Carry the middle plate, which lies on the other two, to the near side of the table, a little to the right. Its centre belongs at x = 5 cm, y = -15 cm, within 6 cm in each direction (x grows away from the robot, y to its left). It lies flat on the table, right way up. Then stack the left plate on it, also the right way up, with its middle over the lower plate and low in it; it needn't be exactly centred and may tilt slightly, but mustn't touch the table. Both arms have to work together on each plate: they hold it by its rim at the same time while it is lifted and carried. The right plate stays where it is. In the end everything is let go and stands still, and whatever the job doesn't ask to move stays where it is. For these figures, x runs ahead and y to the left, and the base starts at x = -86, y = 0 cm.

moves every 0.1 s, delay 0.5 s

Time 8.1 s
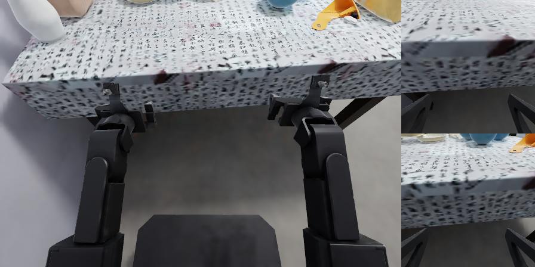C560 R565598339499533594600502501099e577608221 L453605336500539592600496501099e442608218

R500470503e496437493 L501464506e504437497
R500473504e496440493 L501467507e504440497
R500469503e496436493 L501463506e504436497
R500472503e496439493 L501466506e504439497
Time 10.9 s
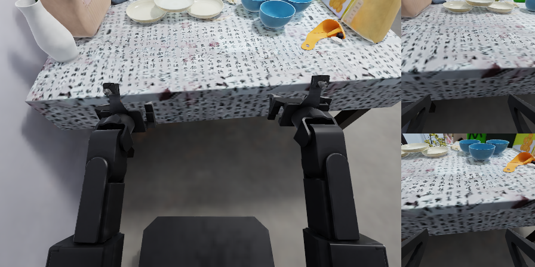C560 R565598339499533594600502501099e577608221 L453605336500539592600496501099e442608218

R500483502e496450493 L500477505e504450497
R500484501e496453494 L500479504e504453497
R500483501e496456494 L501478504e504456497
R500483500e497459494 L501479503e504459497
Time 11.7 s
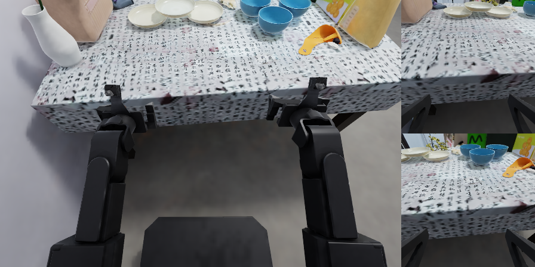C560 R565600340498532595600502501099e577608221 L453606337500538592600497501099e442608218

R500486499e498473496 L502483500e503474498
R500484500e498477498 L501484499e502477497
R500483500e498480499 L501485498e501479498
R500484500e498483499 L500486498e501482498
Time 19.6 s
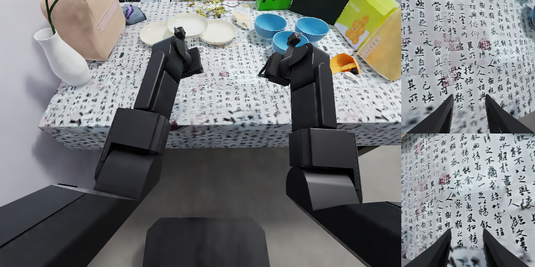C560 R556609370469579553591541493040e574596270 L499609375540579547591459492040e457591280

B520495506
B520495506
B520494507
B520494507
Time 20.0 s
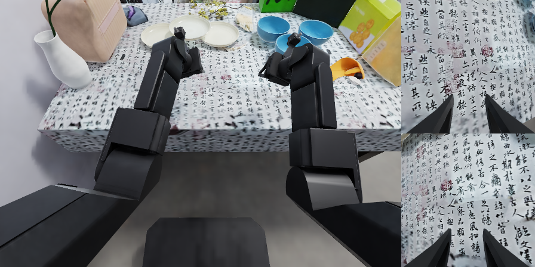C560 R556609370469579553591541493040e574596270 L499609375540579547591459492040e458591280

B520494507
B520495506
B520495506
B520495506
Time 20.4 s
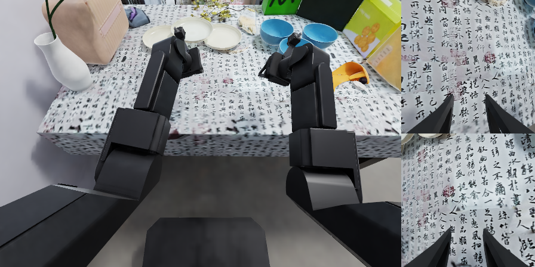C560 R556609370469579553591541493040e574596270 L499609375540579547591459492040e458591279

B519495507
B519495507
B519495507
B520495507
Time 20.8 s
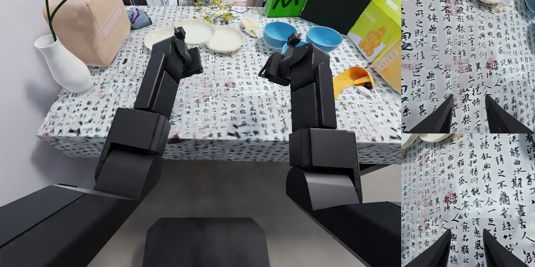C560 R556609370469579553591541493040e574596270 L499609375540579547591459492040e457591279

B520495506
B520495506
B520495506
B520495507
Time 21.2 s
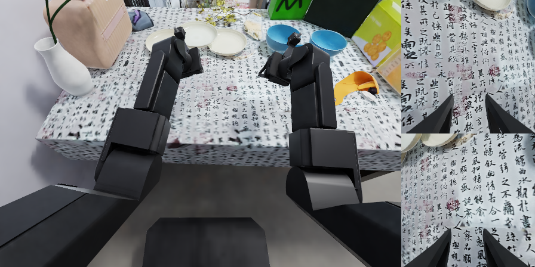C560 R556609370469579553591541493040e574596270 L499609375540579547591459492040e458591280

B520495507
B520495507
B520495507
B519494506
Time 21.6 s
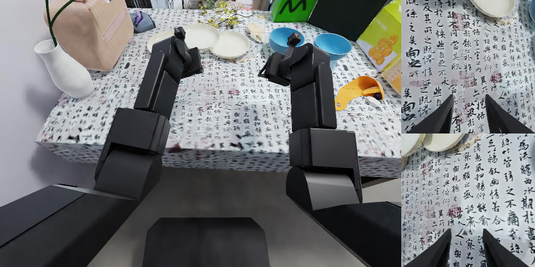C560 R556609370469579553591541493040e574596270 L499609375540579547591459492040e457591279

B519494506
B519494507
B520495507
B520495507
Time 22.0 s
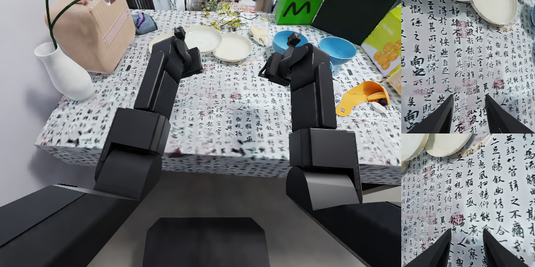C560 R556609370469579553591541493040e574596270 L499609375540579547591459492040e458591280

B520495507
B520495506
B520495506
B520495507
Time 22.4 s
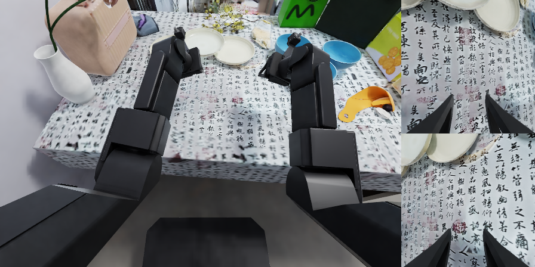C560 R556609370469579553591541493040e574596270 L499609375540579547591459492040e458591280

B519495507
B519495507
B519495506
B520495506
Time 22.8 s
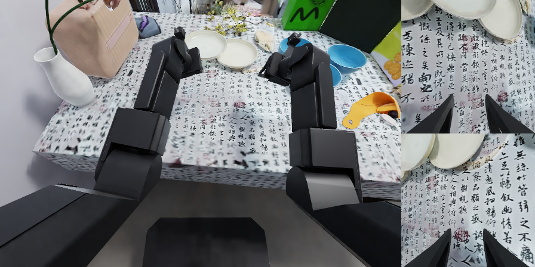C560 R556609370469579553591541493040e574596270 L499609375540579547591459492040e457591279

B520495506
B520495506
B520495507
B520495507
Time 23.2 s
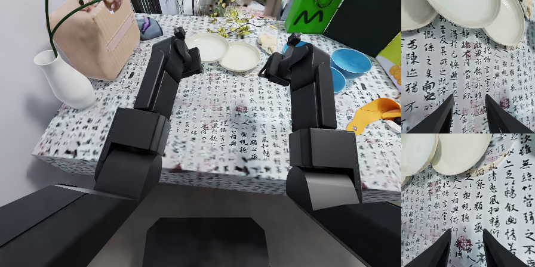C560 R556609370469579553591541493040e574596270 L499609375540579547591459492040e458591280

B520495507
B520495507
B520495507
B519495506
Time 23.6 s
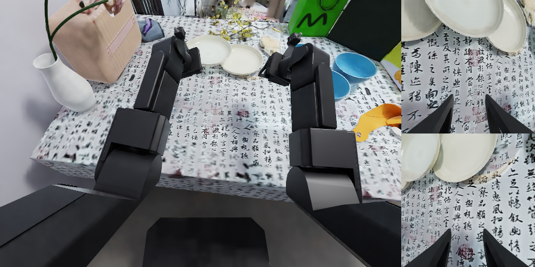C560 R556609370469579553591541493040e574596270 L499609375540579547591459492040e457591280

B519496506
B519496506
B520496507
B520496507
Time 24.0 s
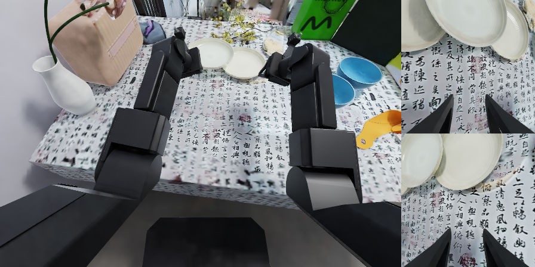C560 R556609370469579553591541493040e574596270 L499609375540579547591459492040e458591279

B520496507
B520496507
B520497506
B520497506
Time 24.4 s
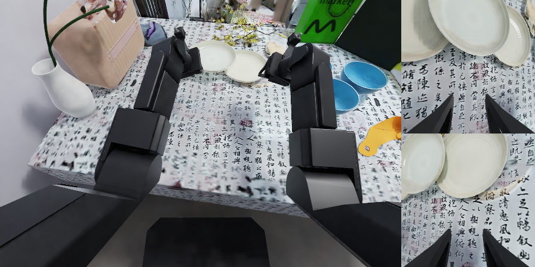C560 R556609370469579553591541493040e574596270 L499609375540579547591459492040e458591280

B520497507
B520497506
B520497507
B520497507
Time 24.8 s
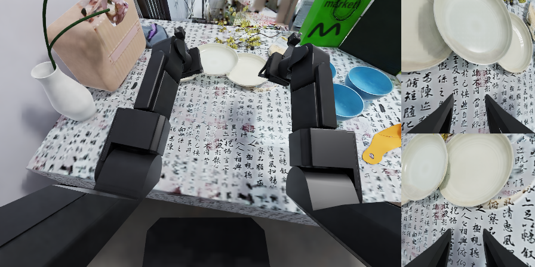C560 R556609370469579553591541493040e574596270 L499609375540579547591459492040e457591280

B521498507
B521498507
B521498506
B520498506
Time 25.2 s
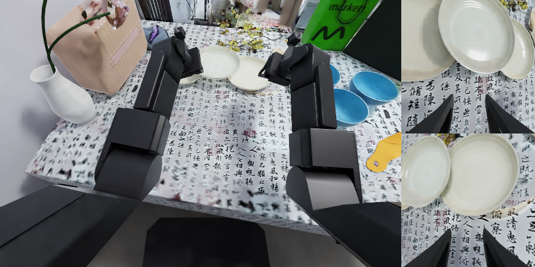C560 R556609370469579553591541493040e574596270 L499609375540579547591459492040e457591280

B520497506
B520497507
B520497507
B520497507
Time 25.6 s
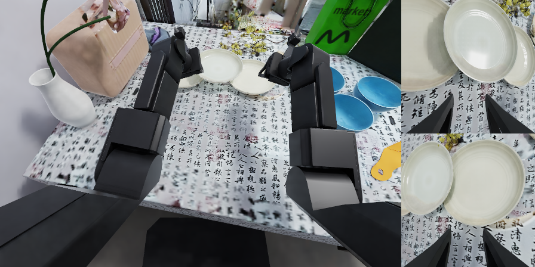C560 R556609370469579553591541493040e574596270 L499609375540579547591459492040e458591279

B520498507
B520498507
B521498506
B521497506
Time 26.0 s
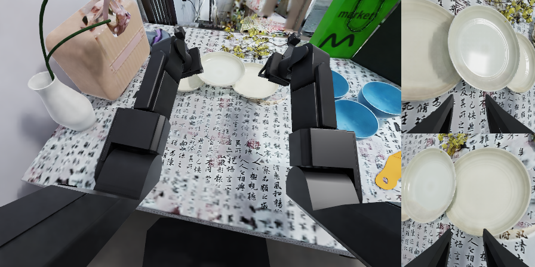C560 R556609370469579553591541493040e574596270 L499609375540579547591459492040e457591280

B521497507
B521497507
B520497507
B520498507
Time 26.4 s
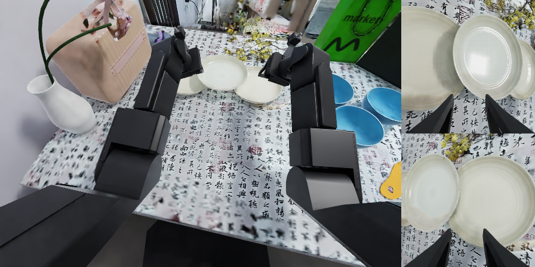C560 R556609370469579553591541493040e574596270 L499609375540579547591459492040e458591280

B520498506
B520498506
B516498505
B511499503
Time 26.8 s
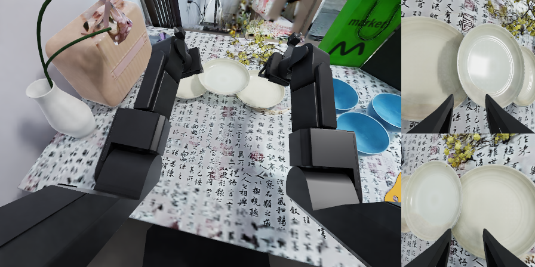C560 R556609370469579553591541493040e574596270 L499609375540579547591459492040e458591280

B506500501
hold
hold
hold
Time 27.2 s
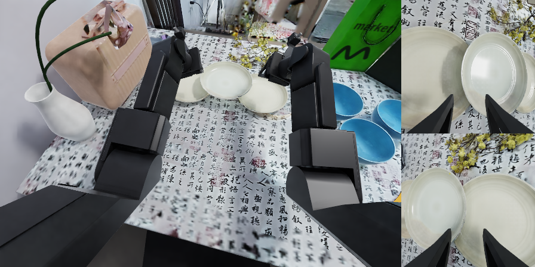C560 R556609370469579553591541493040e574596270 L499609375540579547591459492040e458591279

R497504503 L501505502
R495509505 L502510504
R492516505 L503517504
R490516507 L505518505
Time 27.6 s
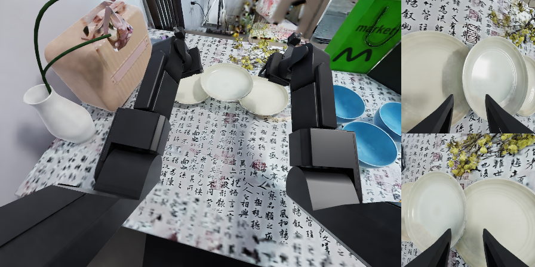C560 R556609370469579553591541493040e574596270 L499609375540579547591459492040e458591280

R487516507 L506517506e495492509
R486513508 L507514506498500499500e494490511
R489505507e501495507 L500509505499500503500
R492502508e502494508 L499508505
R494502509 L503507505
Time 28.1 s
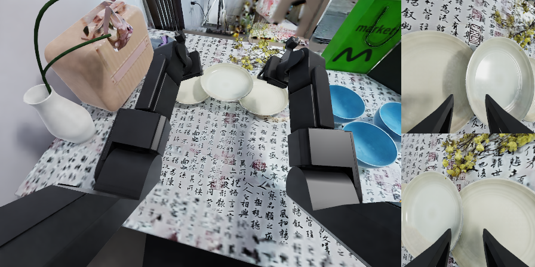C560 R556614372470579553591540491040e574596270 L499614377539578549591460493040e457590280

R497503508 L504506505
R497502506500499500495 L506504504499501500495e497491509
R497501506500499500495 L508504504499501500495e497491509
R497500507 L502504505
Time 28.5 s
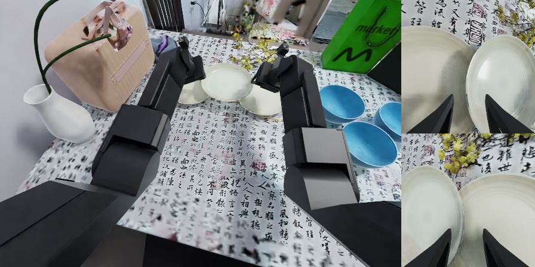C560 R552620373469579552591541492040e573596271 L501619378540578548591458493040e456588282

R496500508 L499505505
R496500508 L501505504
R496499505501499500483 L502503503500501500483
R496496504501499500483 L503500502500501500483
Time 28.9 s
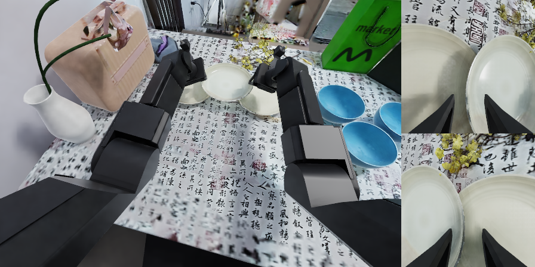C560 R551623375469580552591541491037e573595273 L503621380541578547590457493037e456587284

R497495503501499500492 L502498501500500500492
R497495503 L502496502
R497495503 L503496502
R497495503 L503496501
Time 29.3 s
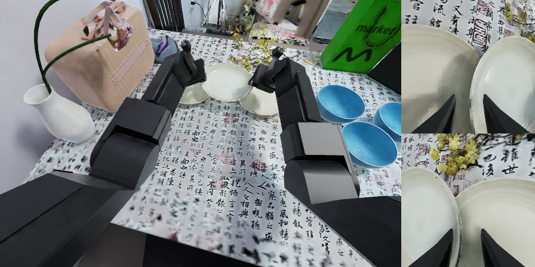C560 R551625377470580552591540491031e573594274 L502624381539579547591459494031e456585286

R498495503501500500483 L503497501500501500483
R498496502500500500483 L502498500500501500483
R501498500500501500495 L499499500500499500495
R502499500
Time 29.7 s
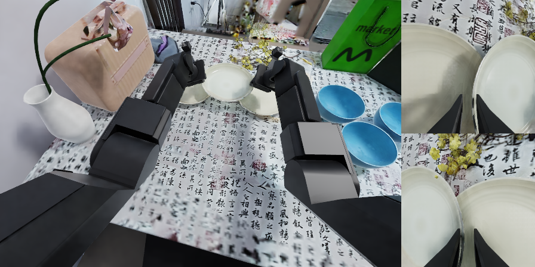C560 R551625377470580552591540492017e573594274 L503624381539579547591459494017e456585286

R502499500
R502499500
R502499500
R502499500
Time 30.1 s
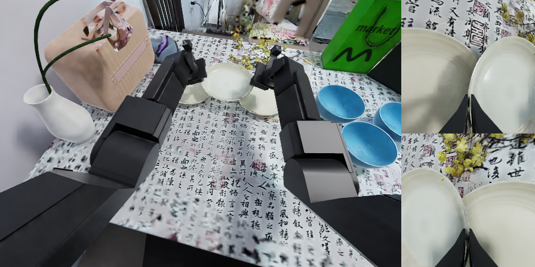C560 R550624378469579552591541493004e573594275 L503623382540579547591459492004e456585286

hold
hold
L500501498
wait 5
R500493499 L501492500
R500486499 L501485500
R503476491 L505474494501501500498
R506470483501501500497 L508468487501502500498
R512479468502503500497 L515478473503504500498
R518497451500504500497 L521499457501506500498e494521475
R522510441498504500497 L524514447498506500498e494524470
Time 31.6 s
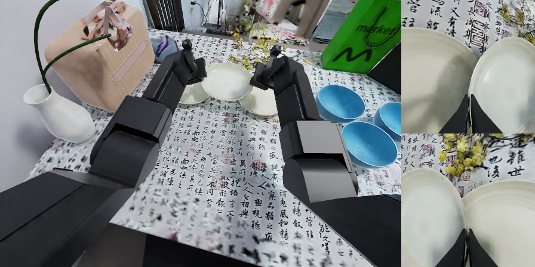C560 R550623377469580552591541492004e572594274 L503622382540579547591459493004e456585286

R521507443500504500497 L523511449499507501498
R521500447501505500497e517514449 L524503452501507500498
R523499446501505499497e520510448 L524502452501507500498
R525500446501503498497 L524507449500506500498
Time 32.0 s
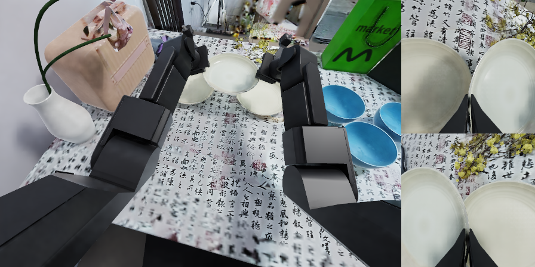C560 R552612370470578555591541490004e573597269 L506610377540578548591459491003e456587284

R524501445500504498497 L524508449499505499498e497514474
R525501445500505499497 L525508449499506499498e496511477
R523499446501505499497e518498443 L524506449500508500498
R520500446500504500497e520493443 L521508448499506500498
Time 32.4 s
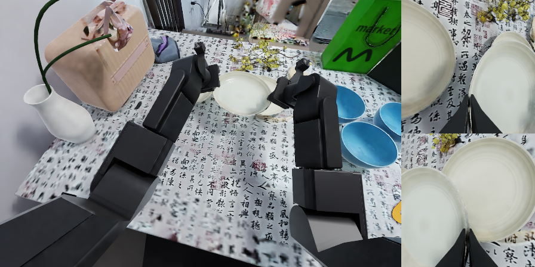C560 R560615349473579555589543482004e576605249 L515613359543579544590459484003e455595274

R522501445499503498497 L522509447498506500498
R523500445500504499497 L523508448498506500498e500508479
R524499445500505499497 L525507448498506500498e501506482
R524499445500505498497e511479438 L524507447499507501498
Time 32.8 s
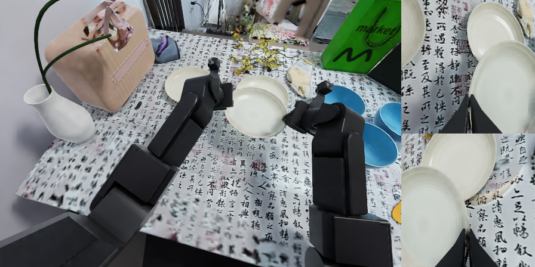C560 R568616328478579557588542477004e580607228 L524613342547578542588459478003e456600265

R521500445500504499497e509474438 L521509447499506501498
R524501444498504498497 L524511445497506500498
R525502445499505498497 L524512447497506500498e505506479
R519513459499504499497 L518522459498504500498e500504482
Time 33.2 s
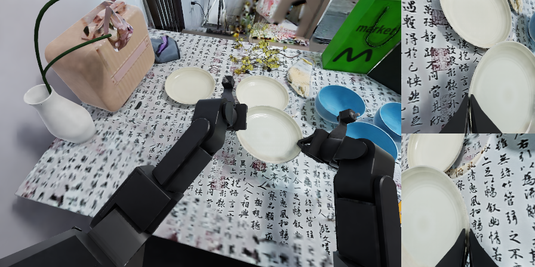C560 R576617308481579558586542471004e585604206 L533614325549578538587459472003e457603257

R513526469498504499497 L512534469498504501498
R505530484498502501497 L501540480496502502498
R501531487496502503497 L497539485495501503498
R501522493497501502497 L496531489496500503498
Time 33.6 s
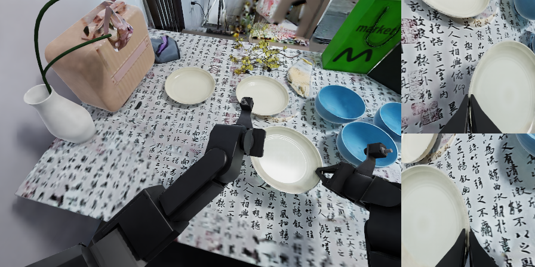C560 R584619288485579560584542466004e586596184 L542616307552578535585460465003e459606250

R500517495 L495526490496500503498
R499512495 L494520491497500502498
R499508495 L494517490497500502498e493500497
R498505496 L494515490496500503498e493499498
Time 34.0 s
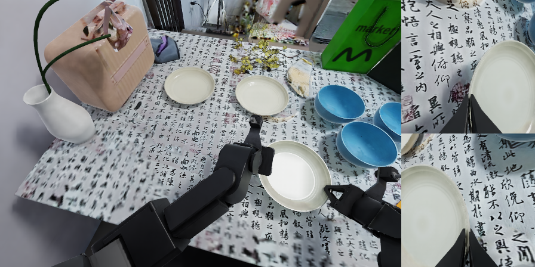C560 R588625279489578562584540464004e585590172 L547622300554576535583459462003e459607246

R498504496 L494513492497501503498
R499502497 L496510494498501502498
R499501497 L496510495498501503498
R500501497 L496508495
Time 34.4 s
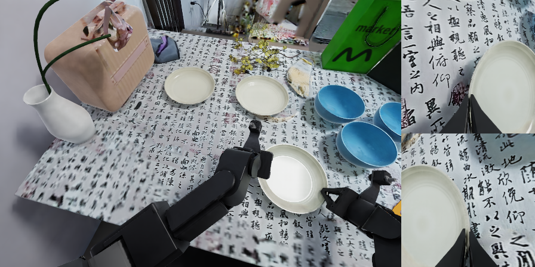C560 R589629279489578561584540464004e584590172 L547627300554577534583458462003e458608245

L497507496
L497506497
R500498501 L497505498
R501497501 L497504498
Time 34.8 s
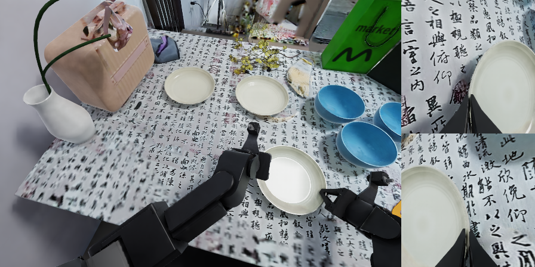C560 R588630278488579560584541463004e584590172 L547628299554577533583458463003e458608245

R500497501 L498504499
R501498501 L498503499
R501498501 L498502499
R501498501
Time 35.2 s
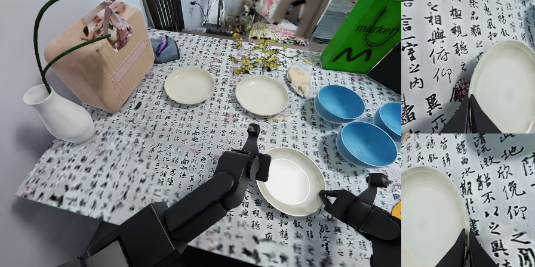C560 R588631278488579560583541463004e584589172 L546629298554578533583459462003e457608245

R501498501
R501498501500500499514 L499500499500500500514
R501498501500500499513 L499500499500500500514
R500498501500500500510 L500499500500499499511
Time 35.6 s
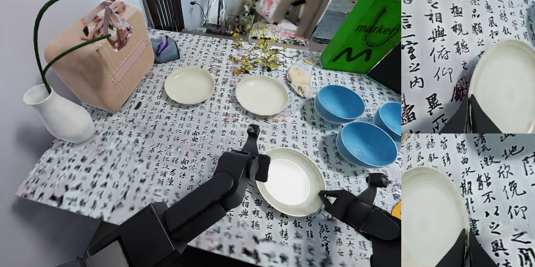C560 R588631278488579560583541463004e584589172 L546630298553578532583459462003e457607245

R499498501 L506494499
L506493499
L506493500
L505492501
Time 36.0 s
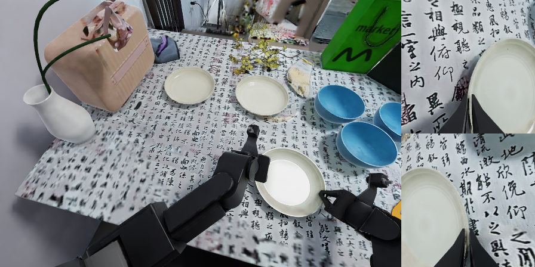C560 R588631278488580559583541462010e584589172 L545631298552579532583460462010e457608245

R501492500500500500509 L504486501501500498509
R502485499500500500509 L501482501500500499509
R503470501501499500515 L497467505501500499515
R504459502502499499511 L493455511503500499511
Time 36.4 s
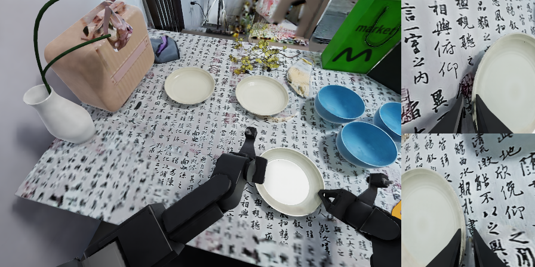C560 R588631277489580559583540462015e584589172 L544632297552580531584461462015e456608244

R495461521503496498511 L483454526505497497511
R481469537503493498506 L472460541506494498506
R469479553504490499500 L460471555506492500500e474487535
R463486555504489500500 L457480557507492501500e469486533
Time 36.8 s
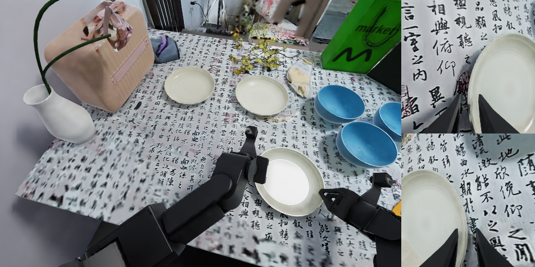C560 R588628277488580558582541461025e584590172 L544629296551581529584460464025e456608244

R465494551502490500500 L455484555507491502500
R466499549500491501500 L459484551505491501500
R466500549500491500500e509512561 L458483553506491502500
R465499549500491500500e509508561 L457483555506491502500
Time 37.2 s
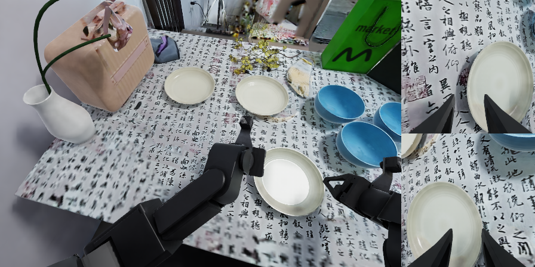C560 R586618284487581558584540464036e587593180 L538619299552580528584456469037e454607246

R467500548499490499500 L456486554505491502500
R469500549499492499500 L456486553505491502500
R467501549499492499500 L455486553505491502500
R463502548499492500500e496496557 L455485554505491502500
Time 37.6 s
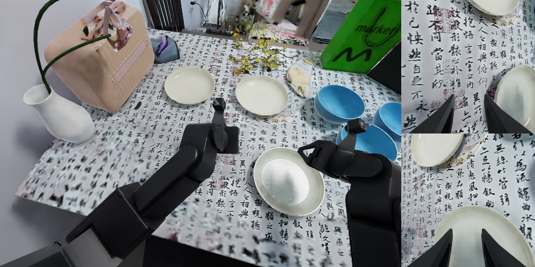C560 R572614304479579558588542476037e588602203 L524618313549580535587457478037e445604251

R461504548499492501500e495493556 L454486554504491503500
R464504548499491500500 L455485553504492503500
R466505547499492499500 L455486553505492502500
R462506547498492500500 L454487553504491502500
